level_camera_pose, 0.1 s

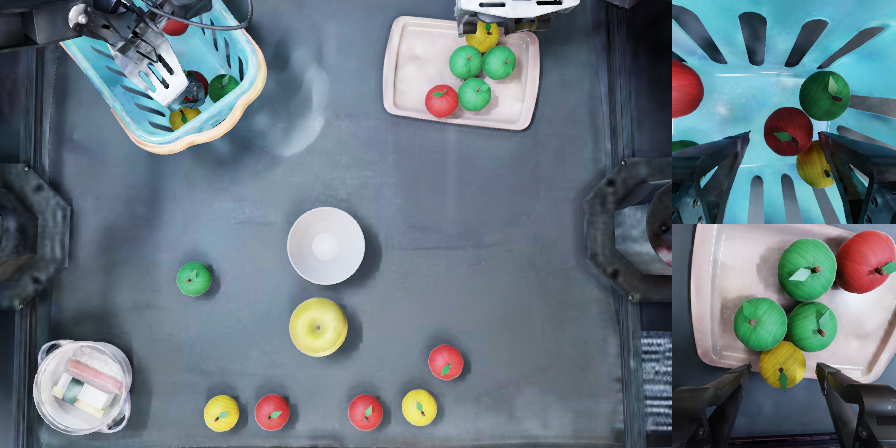R 214 677 322, -10 99 6, -99 -10 -8, 61. L -210 681 244, 25 97 2, 63 -15 -77, 62. Camera 719, 0 100 7, 100 0 0
R553669331490599506401490492061 L448670311525597502563485423062

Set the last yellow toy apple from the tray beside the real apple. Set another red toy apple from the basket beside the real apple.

R553673330490599506401491492062 L449673310524597502562486423062
